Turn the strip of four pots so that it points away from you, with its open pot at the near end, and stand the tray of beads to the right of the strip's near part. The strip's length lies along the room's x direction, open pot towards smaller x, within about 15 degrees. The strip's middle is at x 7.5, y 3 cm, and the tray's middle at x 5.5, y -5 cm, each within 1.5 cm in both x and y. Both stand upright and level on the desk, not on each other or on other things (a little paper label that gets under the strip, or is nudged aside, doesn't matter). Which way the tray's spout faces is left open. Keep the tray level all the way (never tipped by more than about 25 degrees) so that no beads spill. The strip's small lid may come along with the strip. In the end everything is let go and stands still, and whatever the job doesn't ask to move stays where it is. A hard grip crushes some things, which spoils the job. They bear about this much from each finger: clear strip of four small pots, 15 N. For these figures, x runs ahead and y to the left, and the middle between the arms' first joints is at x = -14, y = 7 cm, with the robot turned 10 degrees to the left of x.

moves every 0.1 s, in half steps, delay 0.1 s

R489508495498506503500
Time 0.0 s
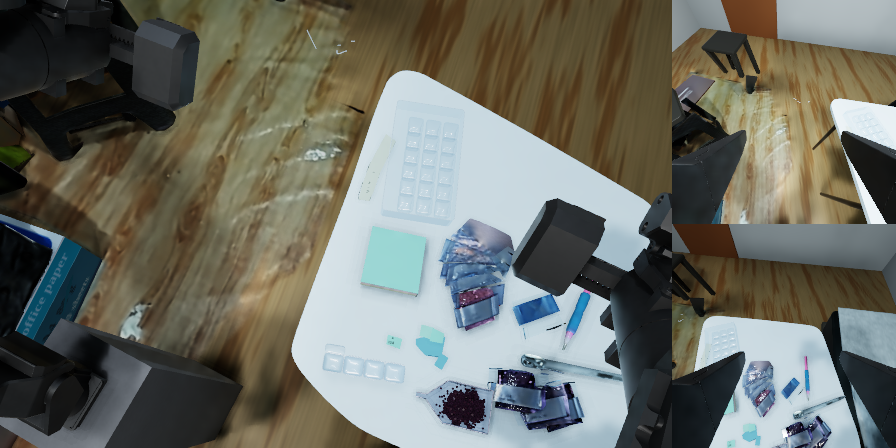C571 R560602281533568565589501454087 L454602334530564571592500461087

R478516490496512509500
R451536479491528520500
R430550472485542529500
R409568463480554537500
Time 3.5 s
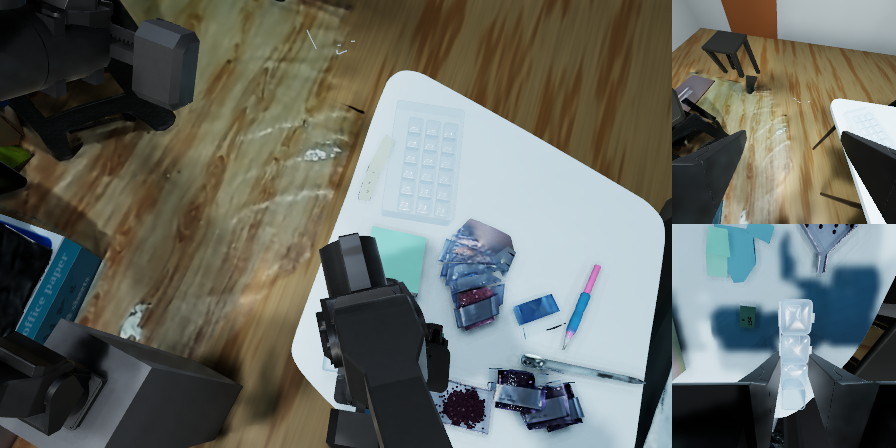C571 R507666261498600498492498400021 L454602334530564571592500461087

R502486516500396500500
R502490518500396500500
R502498518500400500500
R502504518500402500500
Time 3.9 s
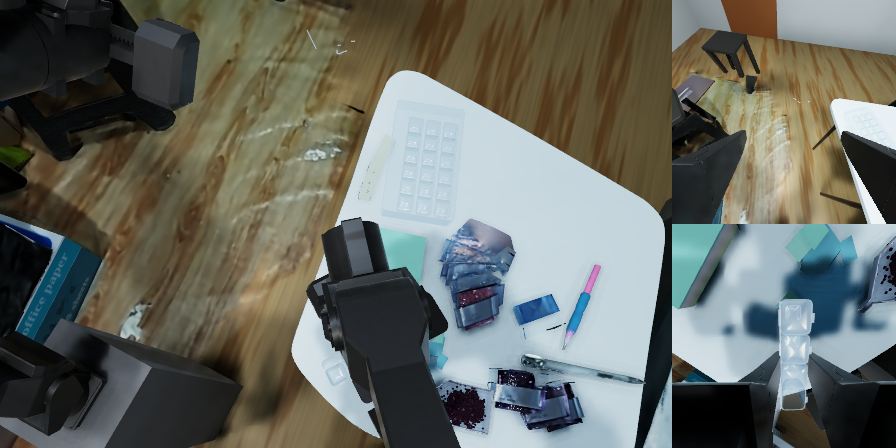C571 R507664264498600495561497421021 L454602334530564571592500461087

R501506513500430500500
R500506507500460500500
R499504502500486500500
R501502503502494501500
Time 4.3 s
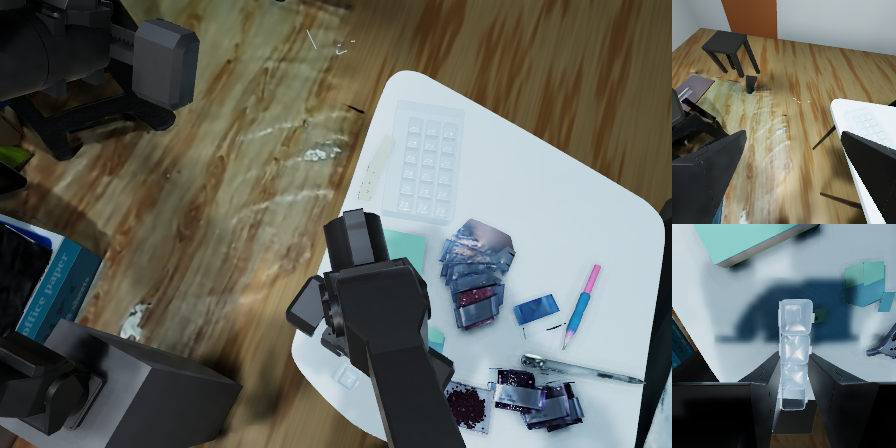C571 R506665265498600494583498445021 L454602334530564571592500461087

hold
hold
hold
hold
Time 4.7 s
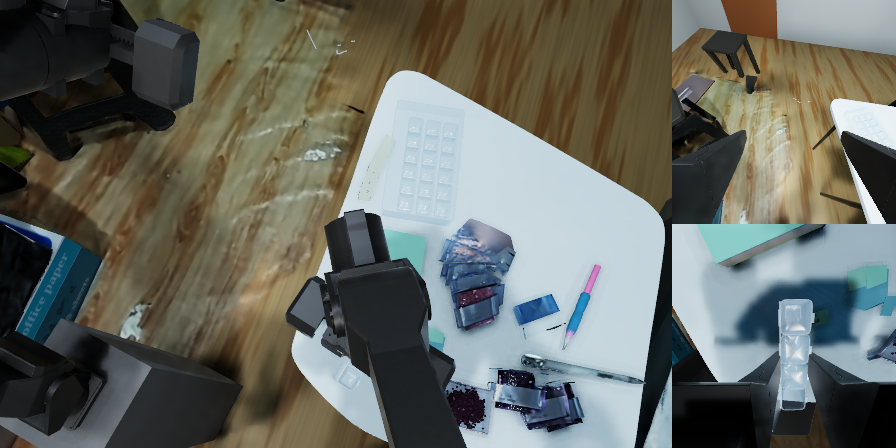C571 R507665265498600494584498446021 L454602334530564571592500461087

R500504500
R498510499
R498512499
R500508500
R500504500500500500521
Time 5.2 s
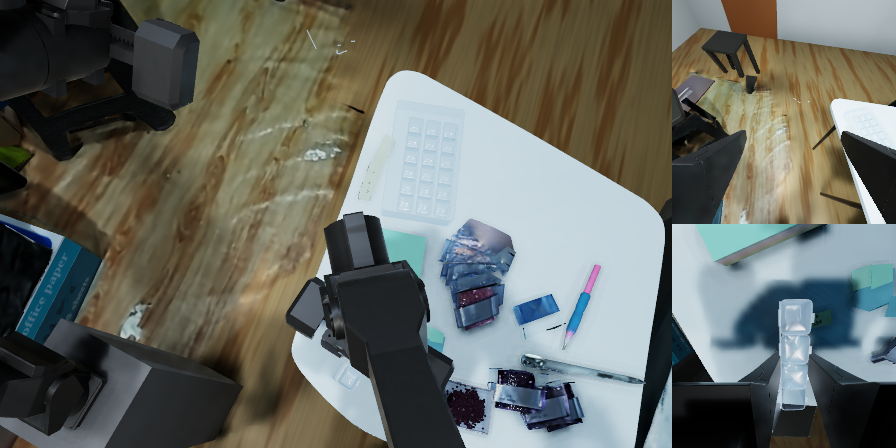C571 R506666265498600495584499446021 L454602334530564571592500461087

R501504498498500499521
R500502500498500499511
R502502501
hold
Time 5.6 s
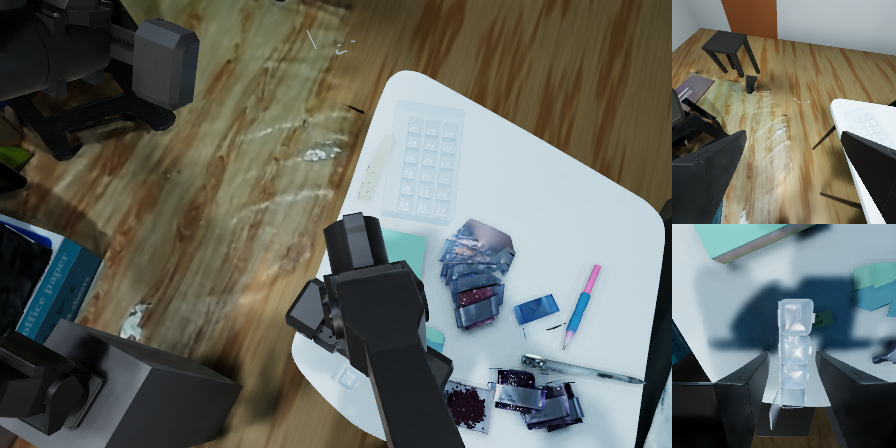C571 R506667265498600494584498446041 L454602334530564571592500461087

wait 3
R500490500
R500482500
R508460496500504500511
R517444492500508500511
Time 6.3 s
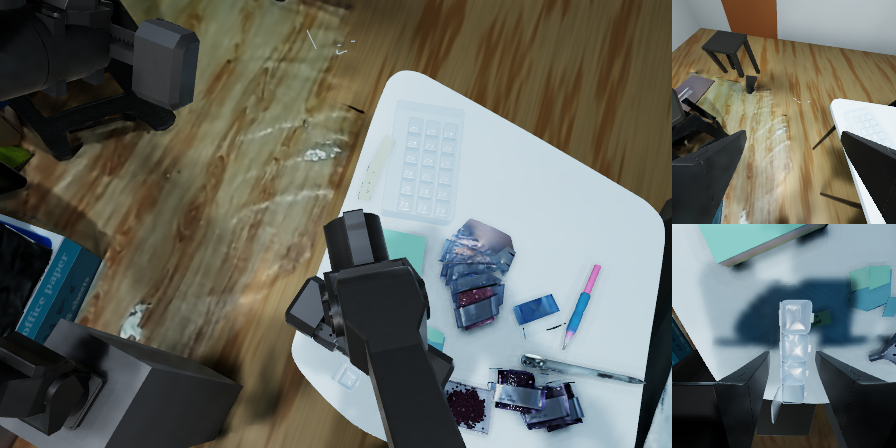C571 R507665266498600494584498446044 L454602334530564571592500461087

R539450481502542501518
R559466470502576501510
R569488465500592500512
R570500460500592500500
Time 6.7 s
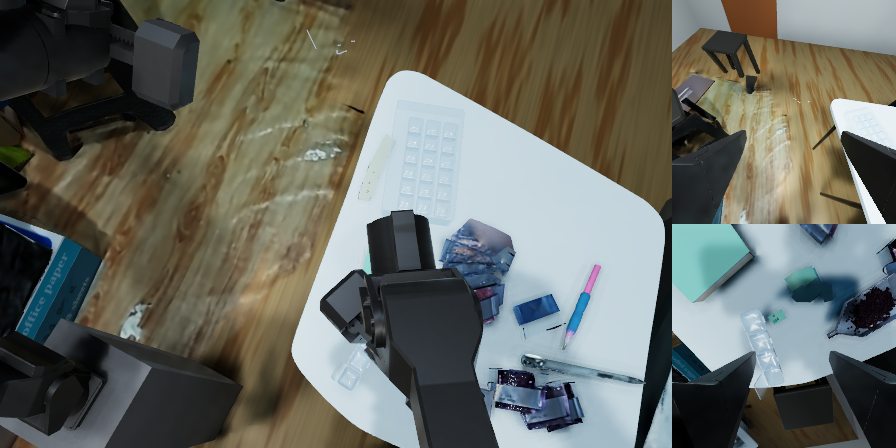C571 R518656260497600495553498416067 L454602334530564571592500461087

R571512459500590500500
R571514463500590500500
R562516469500580500500
R552518472500570500500
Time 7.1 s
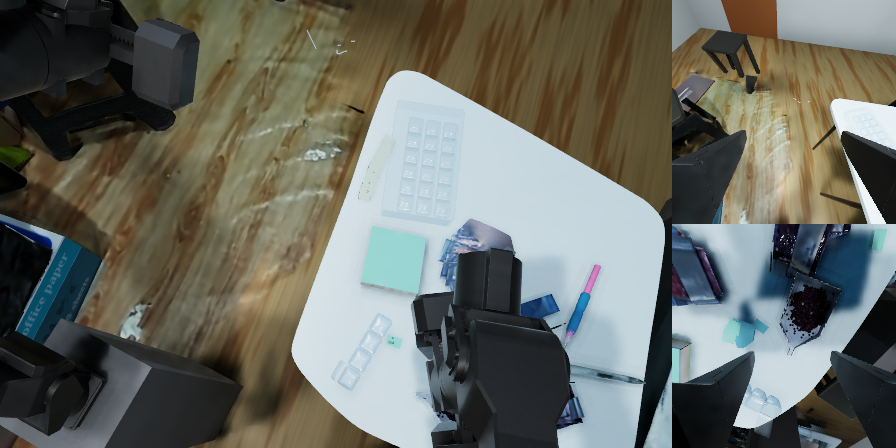C571 R530658253496600497502497400070 L454602334530564571592500461087

R536514483501544498500
R521510490501522498500
R508504496500506500500
hold
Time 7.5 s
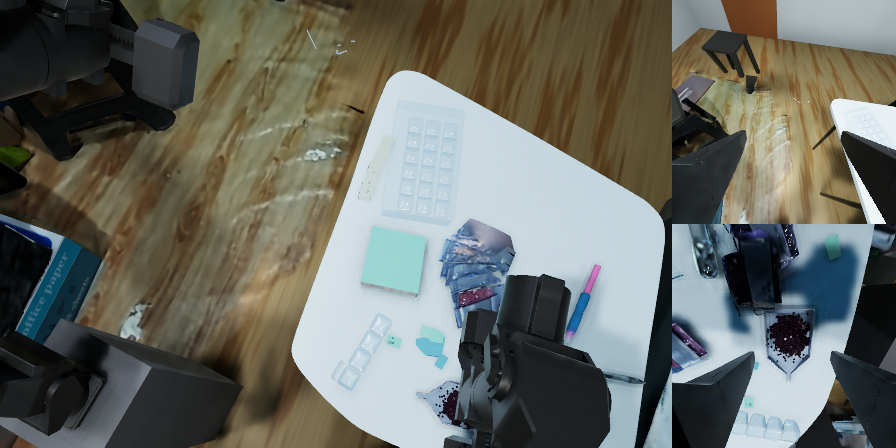C571 R537661250497600498474497403070 L454602334530564571592500461087

hold
hold
R503510502
R509522504500496500500
R508532503
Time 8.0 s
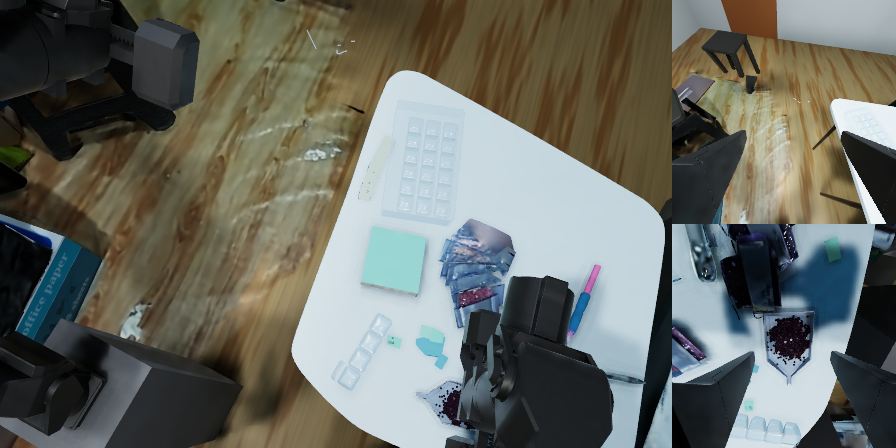C571 R538663250496600498475497403070 L454602334530564571592500461087

R503534502
R500526500
R500516500
R500506500500500500487
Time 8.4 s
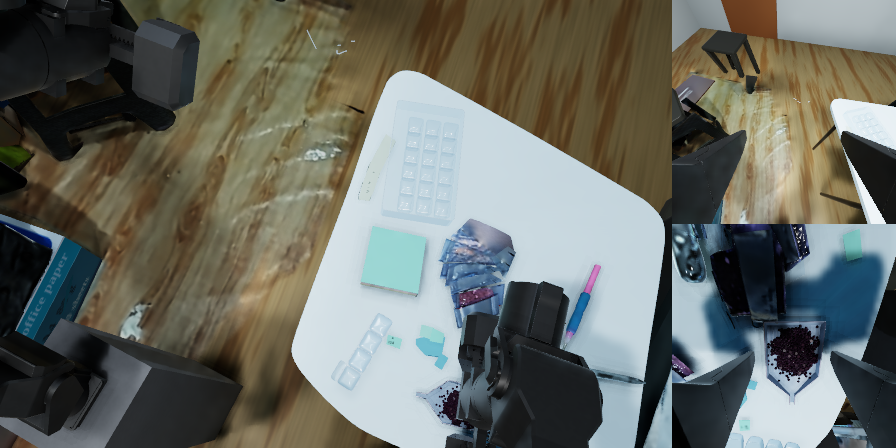C571 R538668250496600498477497403070 L454602334530564571592500461087

R500502500500500500487
hold
hold
hold
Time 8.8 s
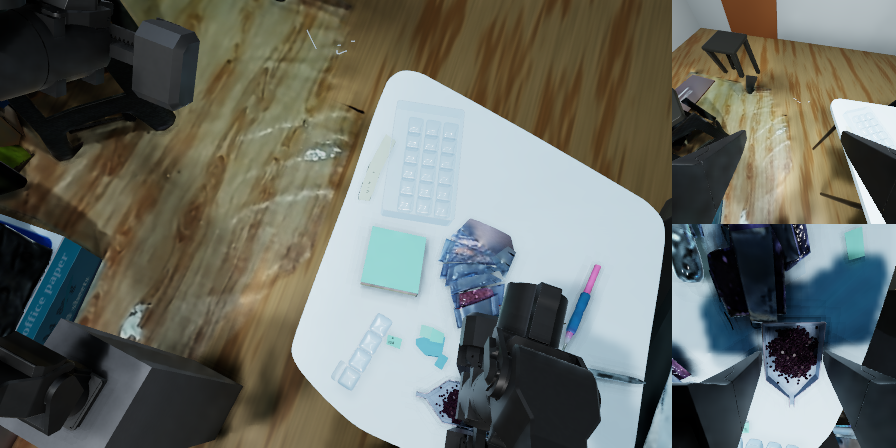C571 R538668250496600498477497403056 L454602334530564571592500461087

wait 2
R500500500500500500491
R500502500500500500491
R500502500500500500495
hold
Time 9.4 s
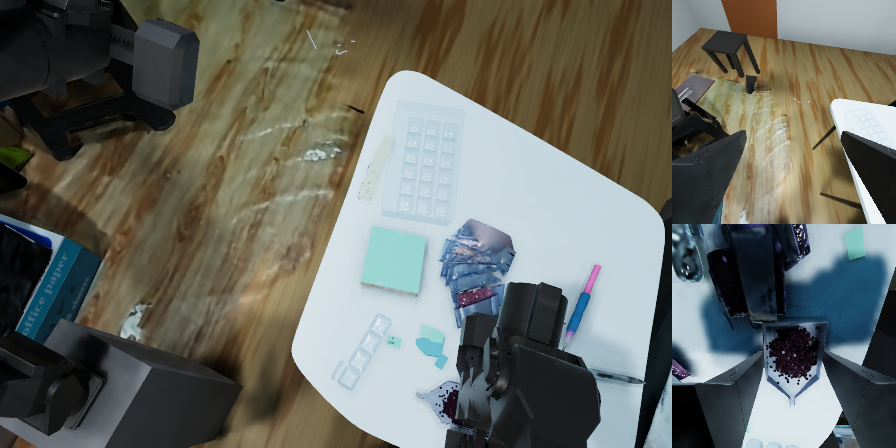C571 R538668250496600498477497403052 L454602334530564571592500461087

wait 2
R498496499500500500506
R497490498
R485486497
R473482497
R462488496
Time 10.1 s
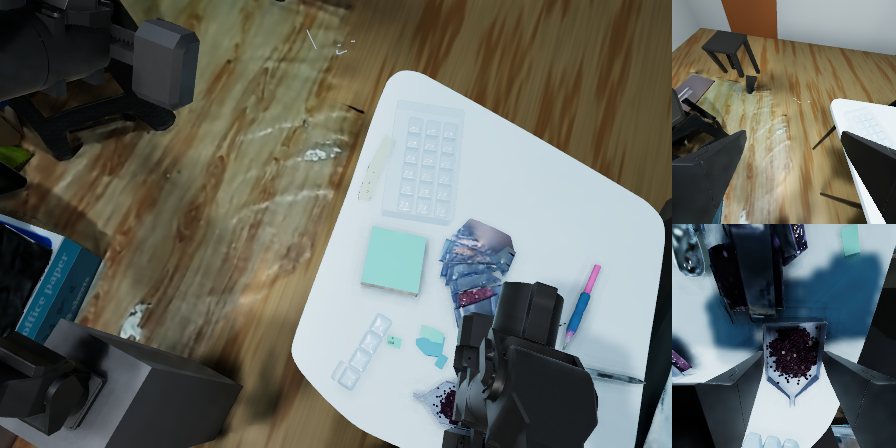C571 R535666250497600498477497403052 L454602334530564571592500461087

R453494495
R454500493
R458504494
R472506495
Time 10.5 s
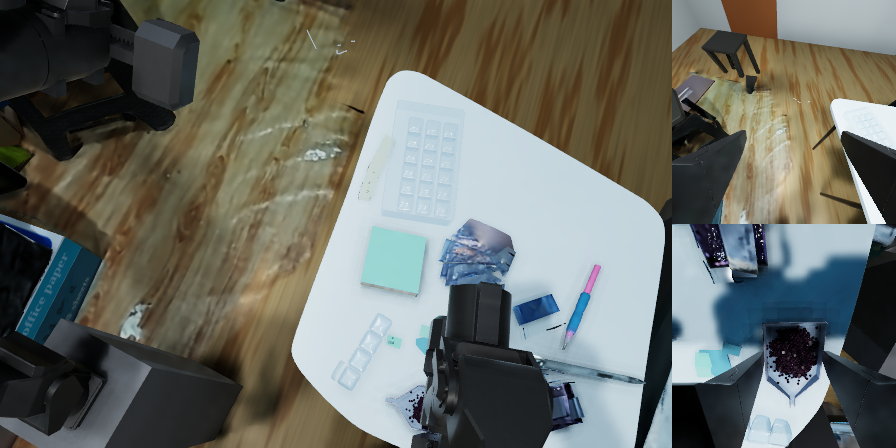C571 R527666248497600497477497403052 L454602334530564571592500461087

R482506498
R494504501
hold
hold
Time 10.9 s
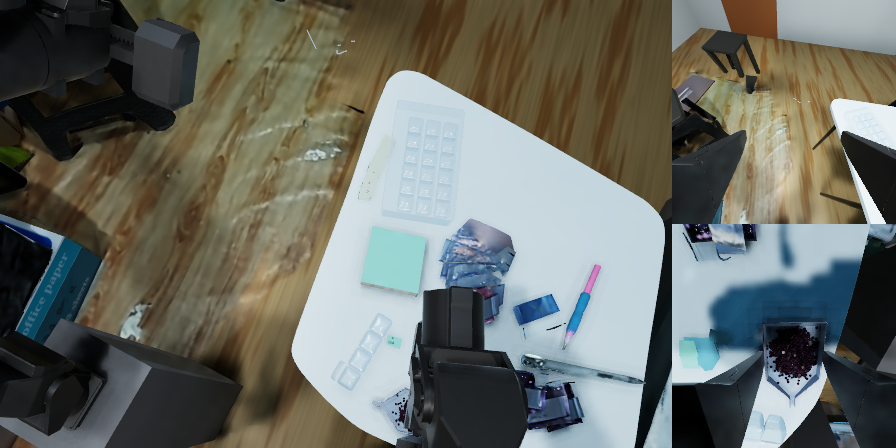C571 R525666248497600498477497403052 L454602334530564571592500461087

hold
hold
R499504502
R500508500
R500508500
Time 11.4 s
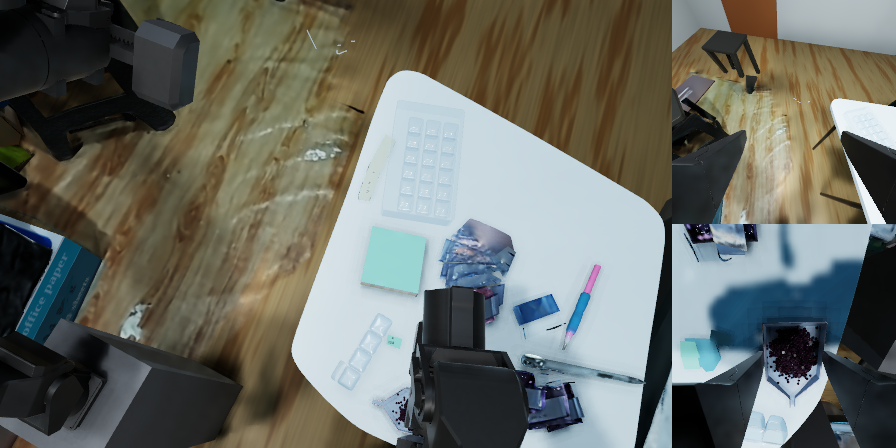C571 R525667248497600498477498403052 L454602334530564571592500461087

R500508500
R500504500500500500514
R498502499500498500515
R498502499500500500510
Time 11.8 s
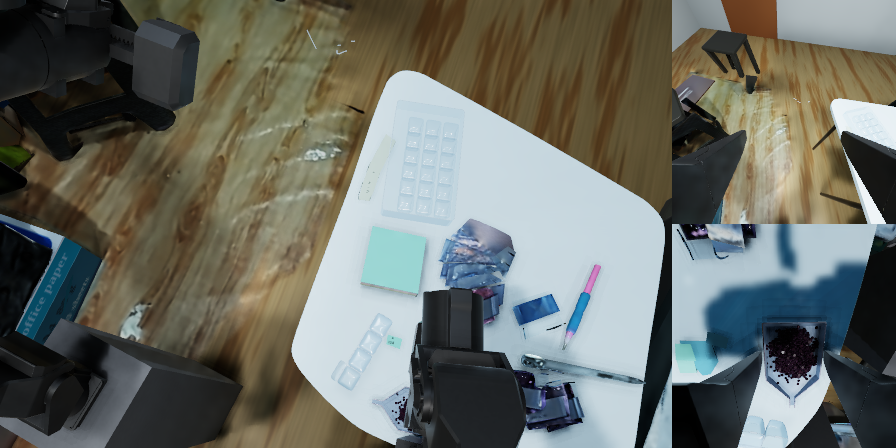C571 R525668248497600498477497403069 L454602334530564571592500461087

hold
hold
hold
hold
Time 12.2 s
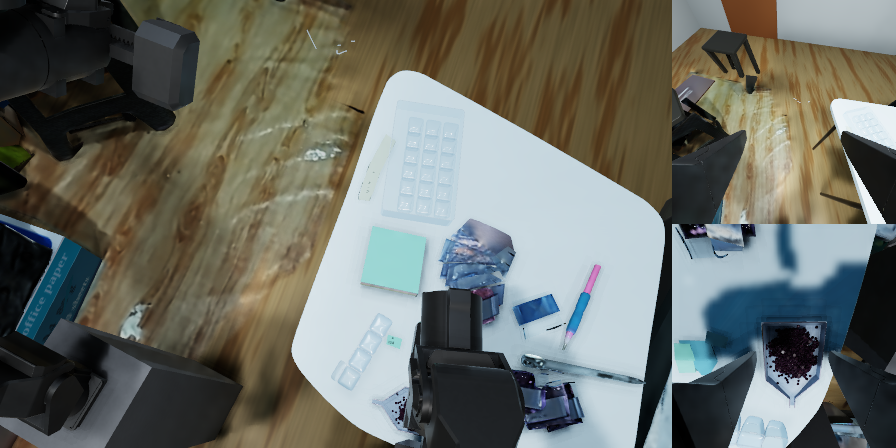C571 R524668248497600498477498403066 L454602334530564571592500461087

R502484501
R503470499
R507444504
R512426503
R525420510
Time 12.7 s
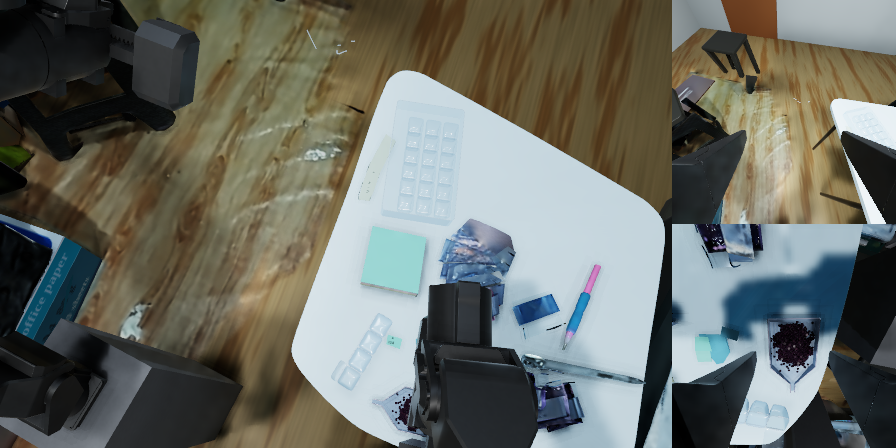C571 R526658249497600499476498403066 L454602334530564571592500461087

R533426508
R532450510
R526470508
R512486503
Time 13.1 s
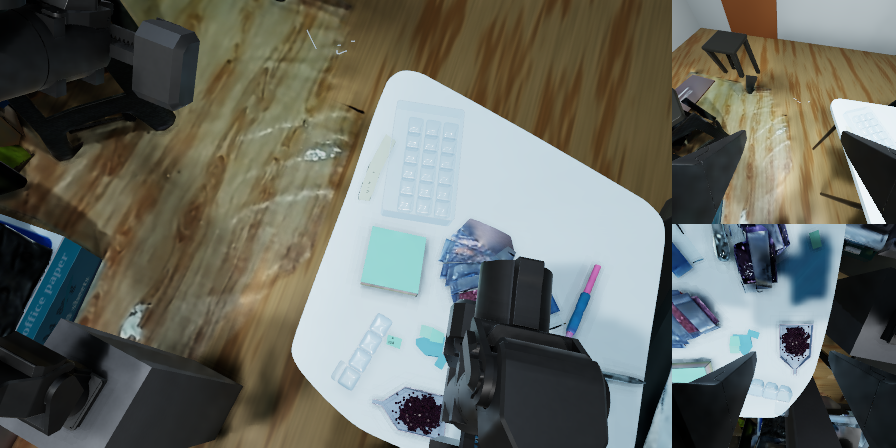C571 R532648250497600498477498403066 L454602334530564571592500461087

R504494501
hold
hold
hold
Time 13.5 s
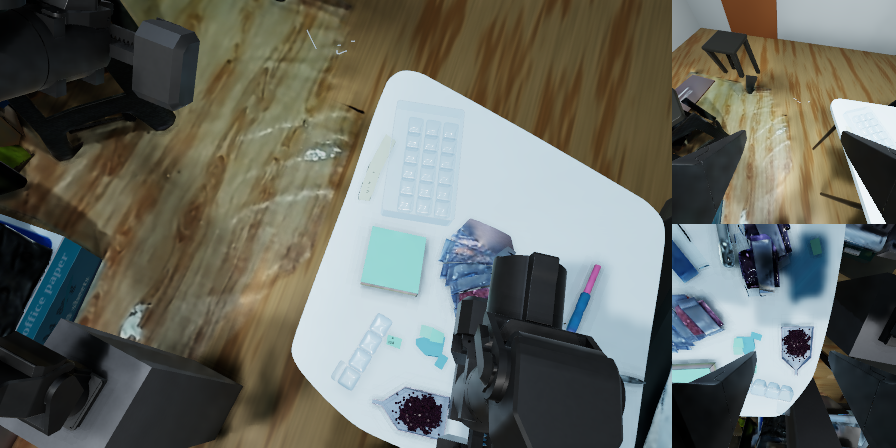C571 R532647250497600498476497403066 L454602334530564571592500461087

hold
hold
hold
hold
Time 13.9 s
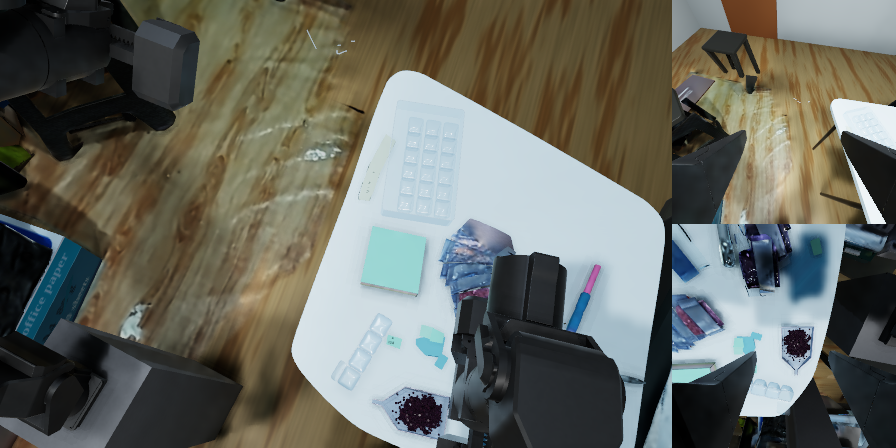C571 R532647250497600498476497403066 L454602334530564571592500461087

hold
hold
hold
hold
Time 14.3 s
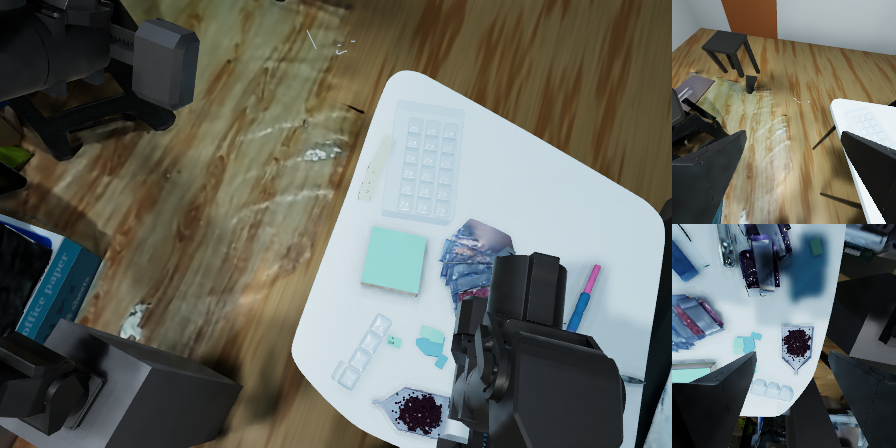C571 R532647250497600498476497403066 L454602334530564571592500461087

hold
hold
hold
hold
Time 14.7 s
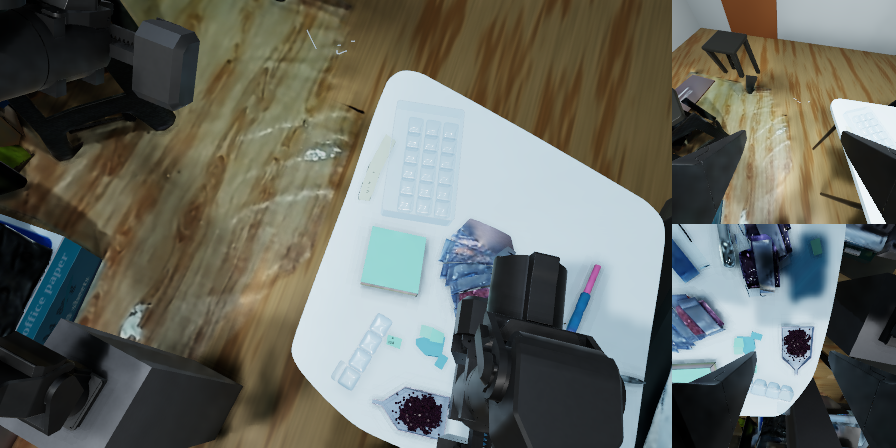C571 R532647251497600498476497403066 L454602334530564571592500461087

done
